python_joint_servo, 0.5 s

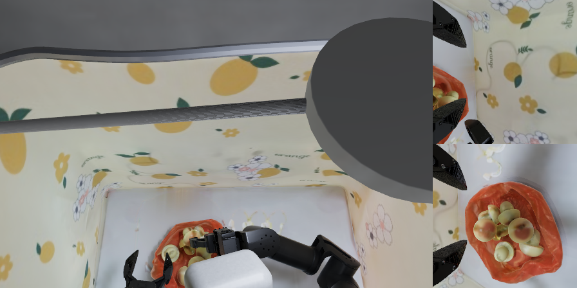R joints -34 -25 59 -124 62 -31 92, 320 52 161, 33 27 -90, -22 95 20, 92. L joints 73 6 7 -149 8 -3 -5, 268 231 227, 96 -12 -27, -12 -99 2, 92. Camera 46 1 1375, 47 1 -88, -3 -100 -2
right.servo_j([-0.597, -0.439, 1.026, -2.156, 1.073, -0.540, 1.602])
right.gripper.move(0.092)
left.servo_j([1.274, 0.101, 0.117, -2.595, 0.145, -0.048, -0.082])
left.gripper.move(0.092)

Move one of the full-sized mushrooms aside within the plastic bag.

right.servo_j([-0.890, -0.268, 1.258, -1.926, 0.919, -0.661, 1.659])
